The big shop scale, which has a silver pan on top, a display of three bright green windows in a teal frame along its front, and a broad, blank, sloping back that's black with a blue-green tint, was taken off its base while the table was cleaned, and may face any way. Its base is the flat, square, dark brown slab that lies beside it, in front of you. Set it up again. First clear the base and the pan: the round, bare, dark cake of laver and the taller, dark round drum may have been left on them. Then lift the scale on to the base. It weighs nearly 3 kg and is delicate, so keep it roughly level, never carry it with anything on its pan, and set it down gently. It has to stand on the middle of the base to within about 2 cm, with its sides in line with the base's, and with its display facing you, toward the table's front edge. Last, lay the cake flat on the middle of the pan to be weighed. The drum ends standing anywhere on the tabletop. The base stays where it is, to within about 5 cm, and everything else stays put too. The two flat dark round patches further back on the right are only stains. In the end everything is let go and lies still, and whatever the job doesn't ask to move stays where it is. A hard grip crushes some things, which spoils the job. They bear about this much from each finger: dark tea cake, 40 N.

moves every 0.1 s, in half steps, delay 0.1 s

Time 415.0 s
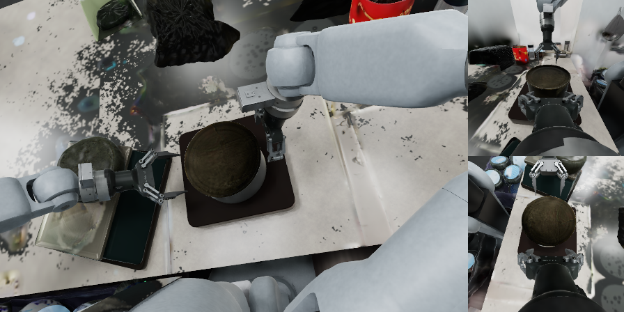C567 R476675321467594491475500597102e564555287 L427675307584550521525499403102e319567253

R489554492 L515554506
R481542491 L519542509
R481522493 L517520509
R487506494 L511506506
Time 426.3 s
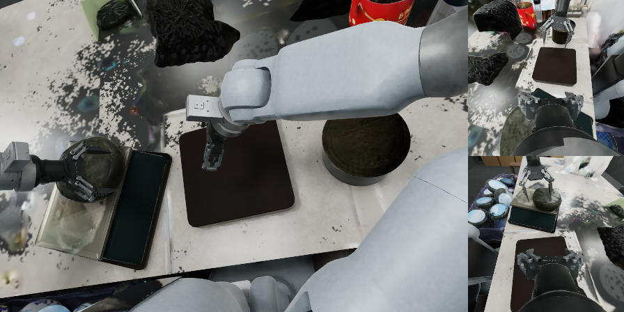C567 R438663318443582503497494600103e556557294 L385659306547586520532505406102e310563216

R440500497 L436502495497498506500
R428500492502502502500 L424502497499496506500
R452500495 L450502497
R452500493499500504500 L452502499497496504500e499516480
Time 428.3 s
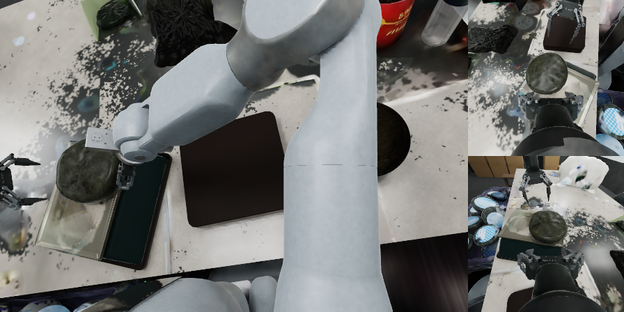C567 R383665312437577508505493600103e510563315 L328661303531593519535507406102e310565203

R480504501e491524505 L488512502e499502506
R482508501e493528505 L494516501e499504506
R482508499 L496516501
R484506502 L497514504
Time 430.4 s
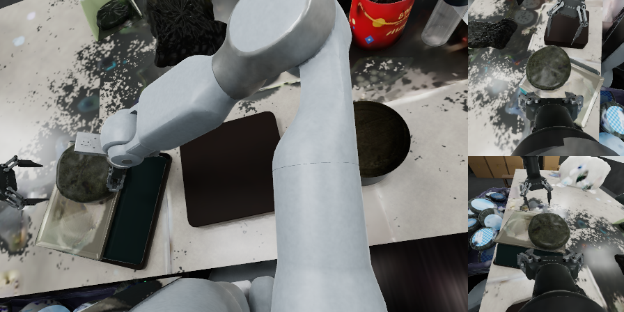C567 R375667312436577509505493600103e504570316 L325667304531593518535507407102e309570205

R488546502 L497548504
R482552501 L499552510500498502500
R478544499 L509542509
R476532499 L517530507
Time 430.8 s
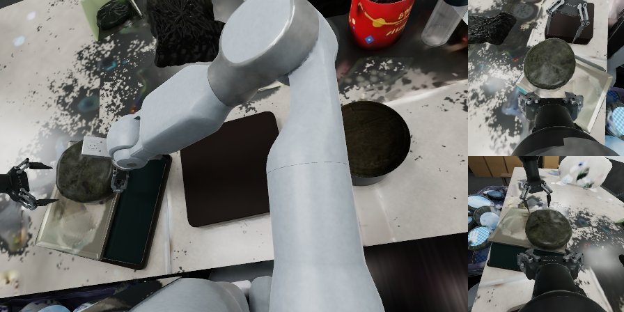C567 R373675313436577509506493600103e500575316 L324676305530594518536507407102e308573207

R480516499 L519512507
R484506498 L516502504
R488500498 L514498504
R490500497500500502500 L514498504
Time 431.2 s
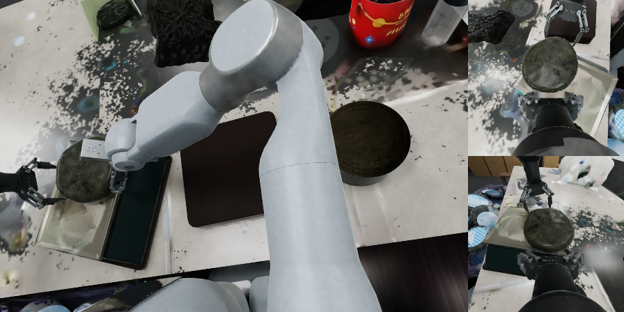C567 R369679314436577509506493600103e496578316 L327679306529594518536506407102e309569212

R491496495 L514496504
R489494490499498504500 L516496502502504498500
R486490488 L520494501503504496500
R482486485499498506500 L526494500501504494500
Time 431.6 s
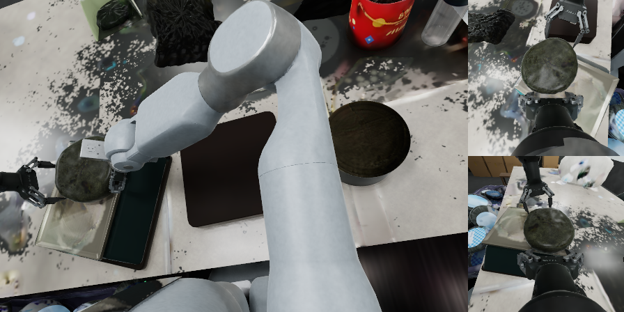C567 R368679314436576509506493600103e496578316 L327679306528594518536507407102e309568212

R478482483499496506500 L533492499501506494500
R473476480499496508500 L538490500501506492500
R471464480499496508500 L540480500501506492500
R471452480499496510500 L542470500501506490500
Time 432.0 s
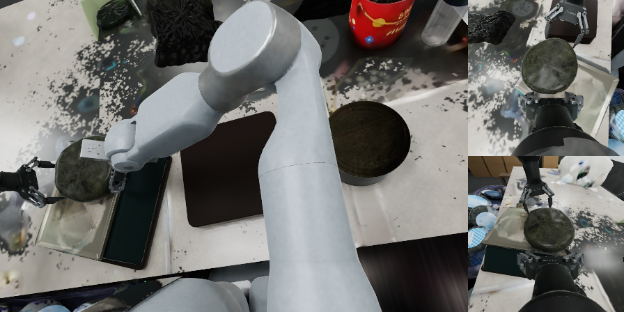C567 R368678314436576510506493600103e496578316 L327679307528594518536507407102e309568212

R481440489499494510500e514486500 L551462509501508492500
R490438497497494508500 L558458517501508492500
R502444516499496508500 L574462535501508492500
R510454526499494508500 L583472544501508492500
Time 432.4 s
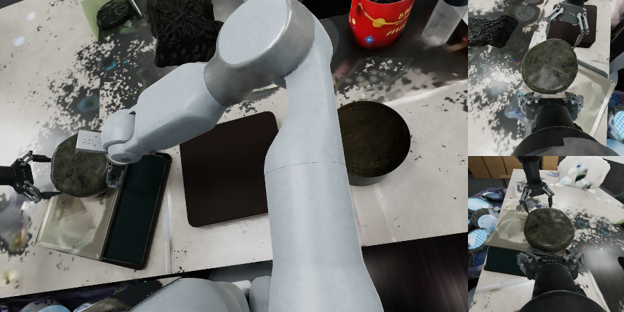C567 R370673316436576509506494600103e499576316 L329673309529594519536507407102e309566212

R499464508499494508500 L569482526501510492500
R496470512501494508500 L571486528501508492500
R507476519499494508500 L583490542499508492500
R506474525499496510500 L583484544501510492500
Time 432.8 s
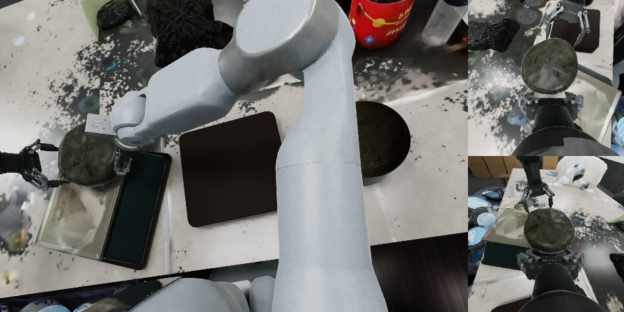C567 R378671325436577509506493600103e506573316 L336671318528594518536507407102e311559224

R502472525501494510500 L583486544501508492500e514488555
R506472525499494508500 L586488549501506492500
R502472525499494508500 L584484547501508492500
R501472522501494510500e523502497 L584484547501510490500
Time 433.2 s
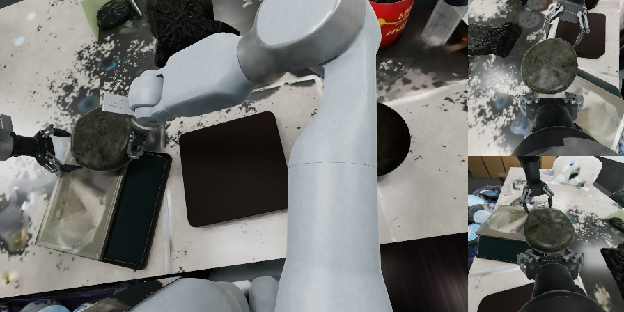C567 R386671335437577509506493600103e513571316 L344671328528594518536507407102e315555236

R504474525501494510500e525504498 L590486551501508490500
R499474520499494510500 L584484547503508492500
R499474520499492510500 L584484545501508492500
R504476525499492510500 L592486550501510490500
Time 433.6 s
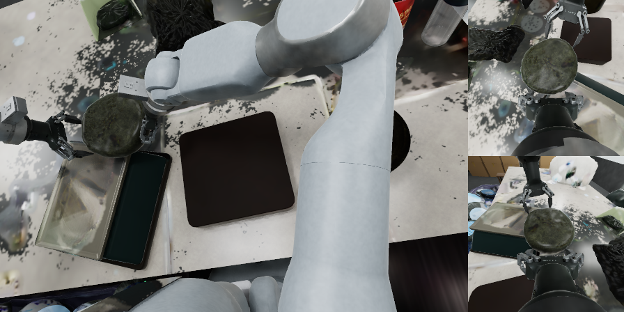C567 R393671344436577509506493600103e518571315 L352672337528594518536507407102e320553247

R499474522499494510500 L588484547503510490500
R497480520499494510500 L588488547503508490500
R501486524499492508500 L594494552501508490500
R497488520499492508500 L592494546501510492500
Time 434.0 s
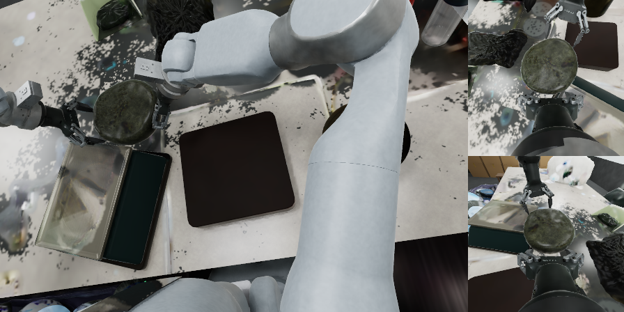C567 R400671353436576509506493600103e521571314 L359672345529594518536507407102e324554256

R493494517501492510500e502516500 L590498545501508490500
R497502520499492510500e500522502 L596506548501508490500
R490502513497494510500 L593506542501510490500
R488506514499494510500 L591508541501508490500
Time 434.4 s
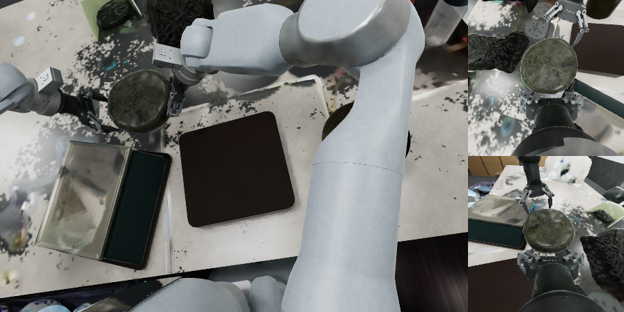C567 R408675362436576509505493600103e523574314 L367676355528594518536507407102e331556266

R490514517499492510500 L597516544502508488500
R488514512499492508500 L596516538502510488500e534534543
R484516512499494508500 L594518538502510488500
R482520514499492508500 L593524540501508490500
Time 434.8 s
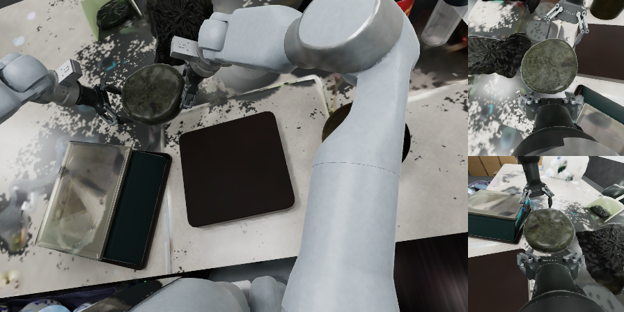C567 R415682372436576509506494600103e523579315 L374683364529594518536507407102e338563276

R481518507499492508500 L592520532501508490500
R478518509501494508500 L594520534502508488500
R480524513499492508500 L598526538500508488500
R473514502499492508500e465514505 L589516525500510488500
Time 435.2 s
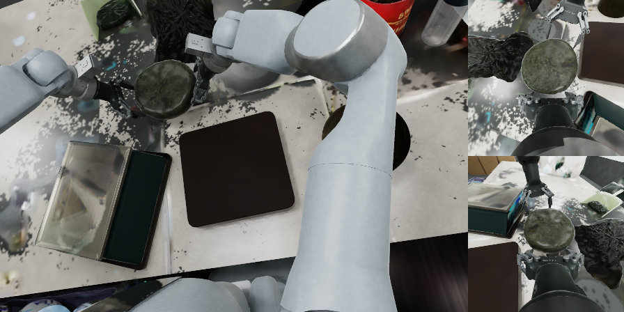C567 R421690379436576509507494600103e520585315 L380690372528594519536507407102e345570283

R468514499501492510500e463514505 L583516524502508488500
R467520501499492508500 L585526526500506488500
R470532496497492506500 L586536521499508490500
R461532492499494508500 L576532517501508490500
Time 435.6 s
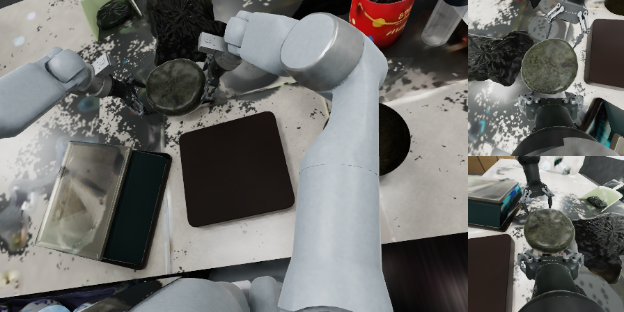C567 R426697384436576509506494600103e516590315 L384698377529594518537507407102e352578288

R456524485499492510500 L572526508502508488500
R455522479499492508500 L570524502500508488500
R451512479499492508500 L566514502500508488500
R449506476499492508500 L565508497499508490500
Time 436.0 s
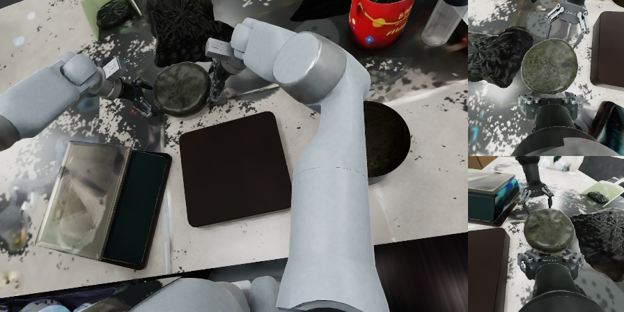C567 R427705386436576509507494600103e512597315 L386706379529594519536507407102e356584291

R457500476499494506500 L559504494499506490500e521498509
R463498474499494506500 L553502494499506492500e519494509
R475498480499494504500e483490504 L536500491499506496500
R484498486500496502500e485488504 L525498492498506498500
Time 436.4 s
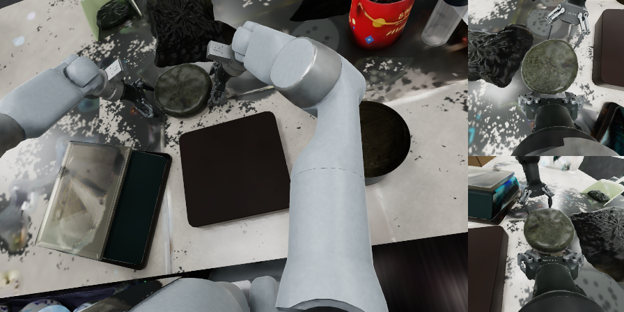C567 R427707386436576510507493600103e511599315 L386708380529594519537507407102e358585291

R488498486 L522500491
R492498489498496500500 L513500492500504498500
R497498492 L507500495
R501498494 L503500494500502500500
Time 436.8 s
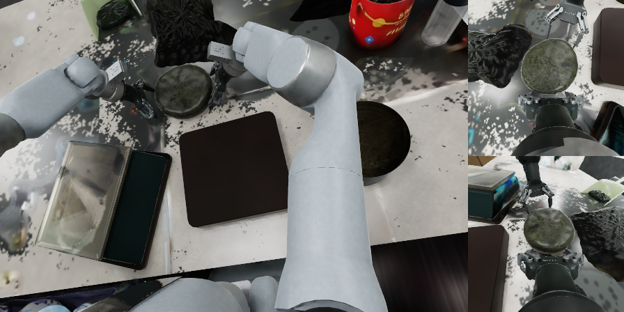C567 R427708386436576509506493600103e510598315 L386708379529594518536507407102e358585291

R503500496500500500500 L497500495e508490503
Le507490505
R505500497 L492498497
R508496499 L492498497
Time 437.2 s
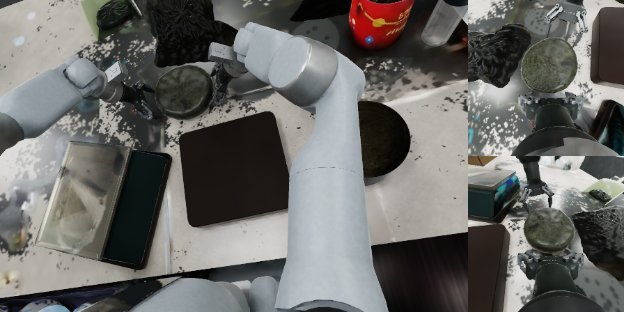C567 R428708385436576509506494600103e510597315 L385708378529594518535507407102e358584292

R512496500e500486502 L488500496
R510496499e495486503 L489500494
R504498499 L495500495
R496498497
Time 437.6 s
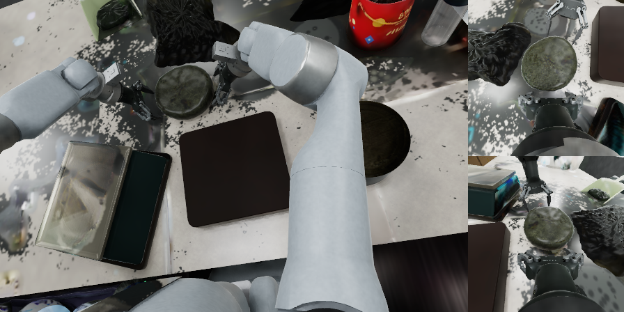C567 R431708385436576509507494600103e511596315 L384708378529594518535507407102e357583291

R494496499
R494496499
R496496499
R496496499
R496496499
hold
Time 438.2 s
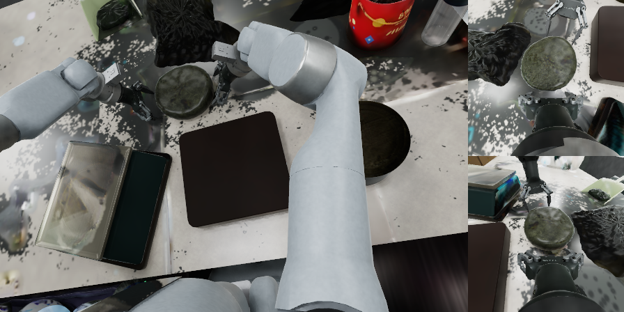C567 R430708385436576509506493600103e511595315 L384708377529594518535507407102e357583291

hold
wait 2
R502488498 L496480499
R504476499 L494460497
R510460503 L490436497
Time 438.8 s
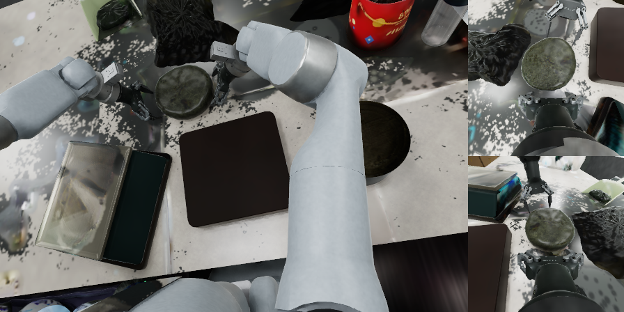C567 R430706385436576508505494600103e511594315 L383706377529594518535507407102e356580290

R512450502 L492424489
R510438497500498500500 L483410477501498494500
R509432493 L477406466503496490500
R500432488500494500500 L464420444504494488500
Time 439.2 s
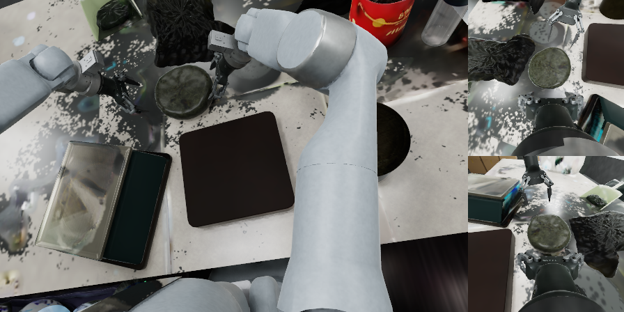C567 R431695384435576508505494600103e516585316 L379688375531593520537508407102e348568285

R493434479500492500500 L464434426504496486500
R485450476498494500495 L465466422502496488494
R484464473498494502495 L470486429504498488494
R478472471498494502500 L473492433504498488500
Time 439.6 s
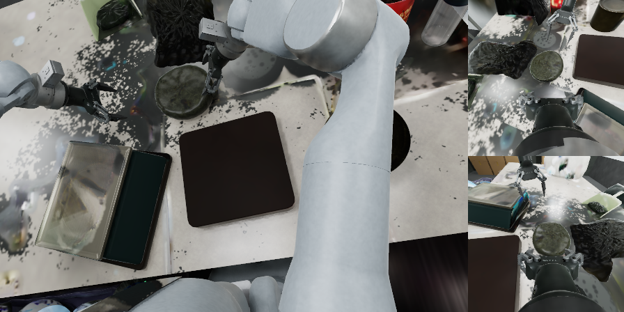C567 R430684381435576505501494600101e519576315 L371677365537590525541508409101e334558271

R488482484 L482496459501498494500
R482486483500496502500 L485500462501498494500
R475488474500494502500 L477498450505498491500
R468486469500494502500 L459504435504494488500e445518419
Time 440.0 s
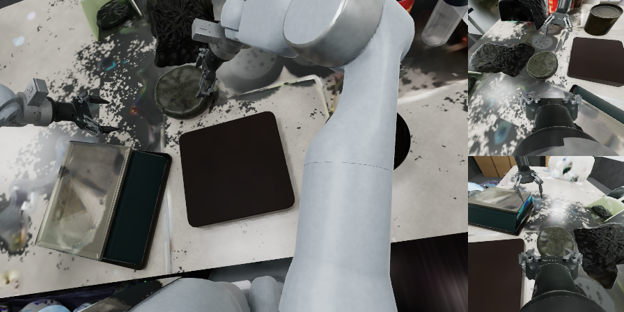C567 R426680376434575501497495600098e519573315 L365675354543586529543509410096e325558259

R479490481 L482504457501498492500e467516449
R479496479500496500495 L485498462503498492495
R473498474498494500495 L477494452506498489495
R464496467498492500500e496510501 L461502438504494488500
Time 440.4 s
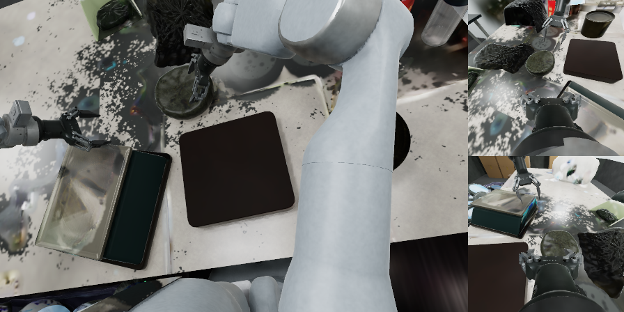C567 R421679371434575499493496600095e518571315 L359675344547582532546509411094e317560246

R477496480e504512501 L480502459501496494500
R477500478497496504500 L483498463503498492500
R475504474498494502500 L475498450506498489500
R467504465498492502500 L459506435504494486500
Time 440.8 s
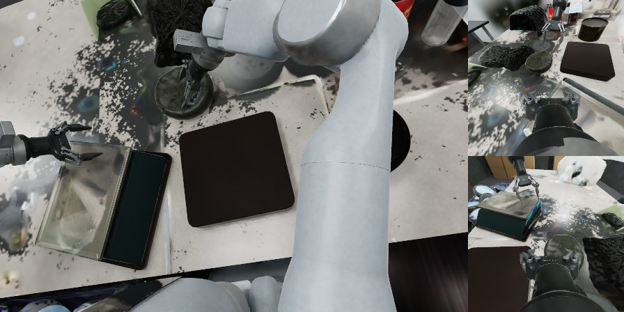C567 R415678366433575496489496599093e517572315 L353675334551578536549508413092e312564233

R477502476 L481502461501496492500
R479504479500496502494 L481498465503496492495
R473504474500494502494 L473494452505496491495
R463504462498490502500 L459506435504494488500
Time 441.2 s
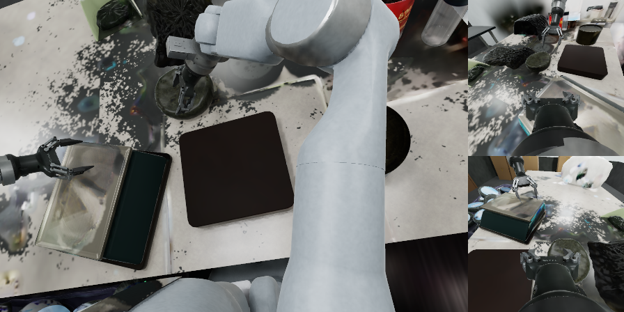C567 R411678362433574493486496599092e516572315 L348674327555574539551508414091e309570220

R477502476498494500500 L481500465503498492500
R479502479498496500500e500516502 L478498469503496492500
R473502474498494500500e498518502 L466494453506496489500
R463502464497492504500 L458502439506492487500
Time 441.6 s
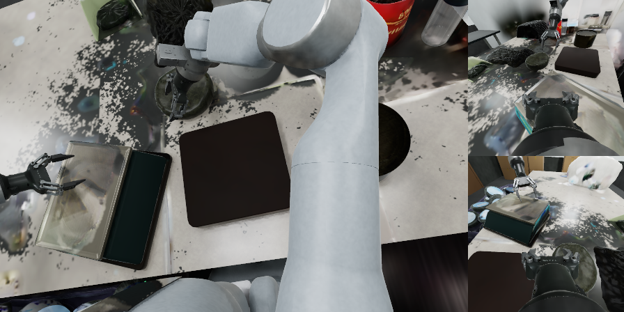C567 R405678356434574489480497598088e513574316 L341675315559568543554506416087e308582203

R477502476 L472496472505494493500
R479502477498496502495 L474494472505496493495e513528464
R473502474498496500495 L466492455505496491495e519534452
R465504465498494502500 L453506437504492488500
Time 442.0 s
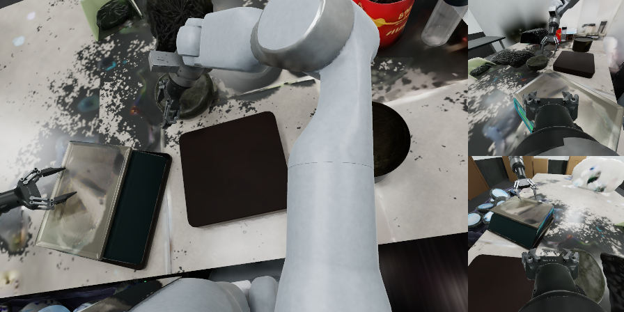C567 R400678351433573485476498597085e511575316 L336674306562562547557506418085e312594190

R477502476 L471502463503496494500
R479504479498496500500 L469500465501496494500
R471502474498494500500e490518501 L466494453503496490500
R462500466498492502500e488522502 L452504439504492488500
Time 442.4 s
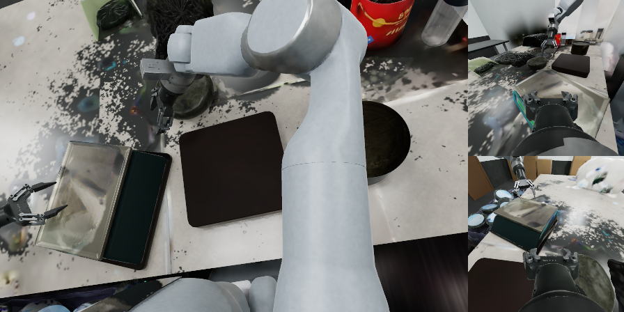C567 R396678347433573482473499596083e508576316 L331674298565558550558504419083e315599183

R477502480 L469502463503496494500
R478502483500498502500 L469502465503496496500e504490486
R475504478500496500500 L465498450505496493500e505486482
R467504465498494500500 L455506435501494490500
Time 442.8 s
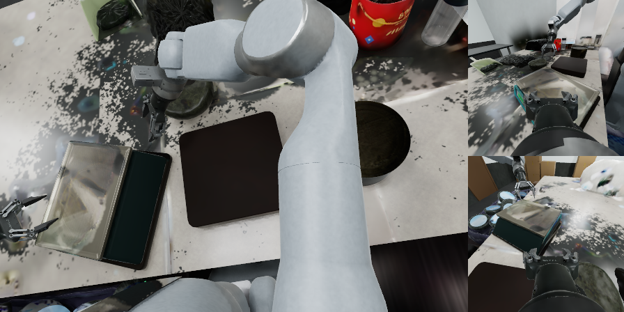C567 R389678341433572479469499595083e506578317 L323674287567551554561504421083e318601176

R477504476 L469504461501496494500
R479504481500496502500 L469502463501496496500
R471506476500496502500 L465498450503496492500e499482494
R464506469498496502500e484522500 L454506439503494492500e497480495
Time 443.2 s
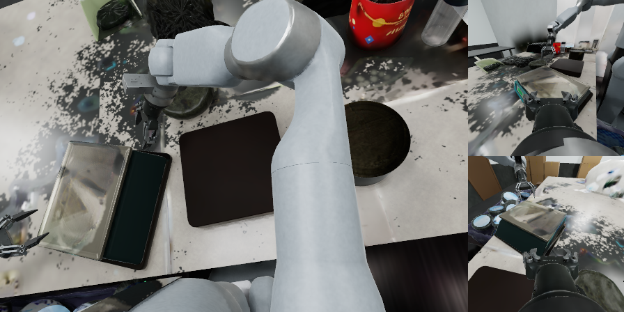C567 R384678336434571476465499594083e502579317 L317674278568546557563502422083e319601174

R479504481e492520499 L470510457
R482504485498498500500 L475510466498498498500
R480506487 L477510464501498496500
R478506483 L475516464501496496500e493488509
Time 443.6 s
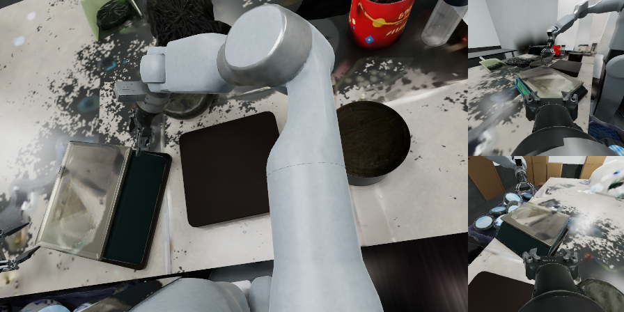C567 R380679332434571474464500593083e500581317 L312675270569544558564501423083e319599173

R484508488500498502500 L480512471e483468518
R487506490 L484512473498500498500
R489508492 L490514482
R490506497 L496522485e499506504
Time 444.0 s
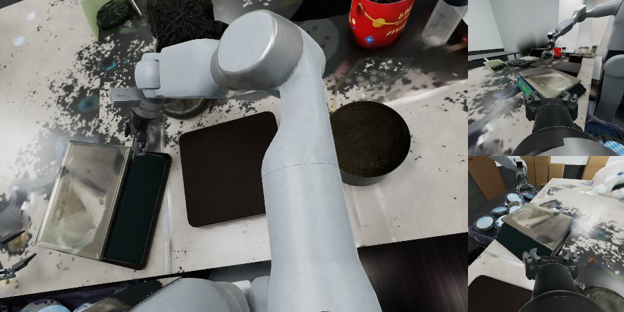C567 R376680328434570473462500592083e497583316 L308677264569541560566501424083e316594177

R492508497 L499516494e505516497
R494508499e502516500 L501512496e505516497
R494508499e502518500 L499514494e505514497
R494506497 L499514496
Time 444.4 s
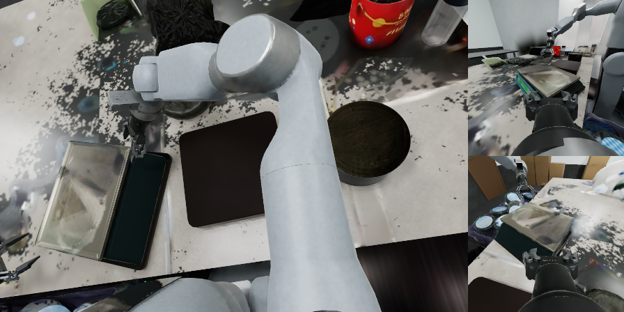C567 R374681327435571473461500592083e496584316 L309680263569541560565500424083e316594178

R496506499 L498512498e502512498
R496504501 L498504500e503510496
R498504502
R499502504
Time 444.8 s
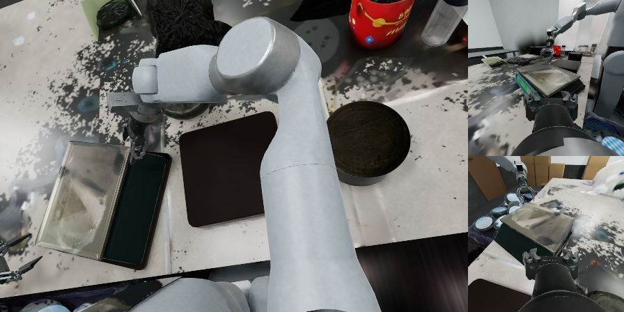C567 R374681327434570473462500592083e496585316 L309682263569541560565500424083e316595179

hold
hold
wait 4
R498516500 L503516505
R496532499 L507530509
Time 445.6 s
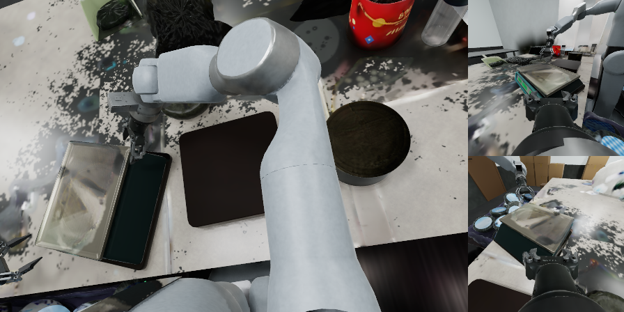C567 R374682327434570473462500592083e495586316 L308682262569541559565500424083e316595179

R485532492 L514528516
R477526489 L519522521e507522497
R479512491 L519510519e509520491
R485504494 L516500516
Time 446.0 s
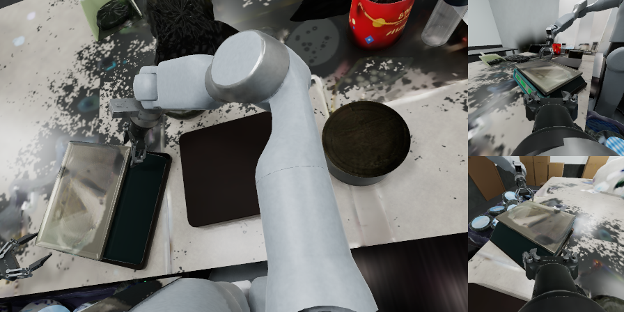C567 R370687326434570473462500593083e492590315 L311688265569542559565499424083e316599180

R488500496 L510496514
R491500495 L511498510
R493500493 L507498507
R495498491 L503496505e505512493
